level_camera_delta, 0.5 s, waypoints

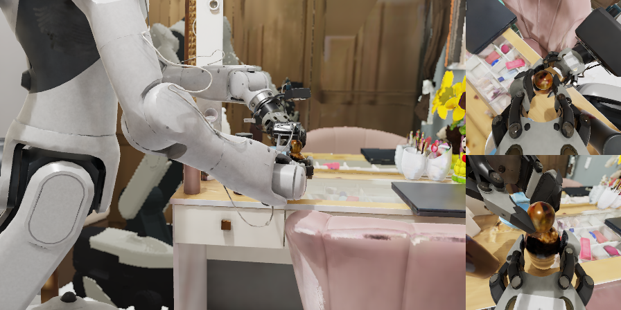R 172 261 1148, 27 6 96, 96 -1 -27, 70. L 167 207 1143, 49 62 -61, -78 0 -63, 33. Camera 345, 0 20 98, 100 -1 0

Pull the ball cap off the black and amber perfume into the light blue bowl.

R499505498497500501459 L502472498498500499467
